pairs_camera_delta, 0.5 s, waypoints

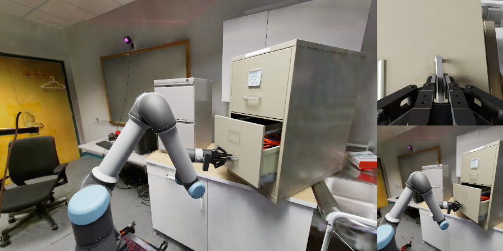R 222 176 816, 99 9 12, -11 97 22, 11. Camera 583, -3 -97 -23

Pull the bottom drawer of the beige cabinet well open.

position x=-31 y=+3 z=-14 rotation rx=+0.1 ry=+0.0 rz=+0.1 grip=-11
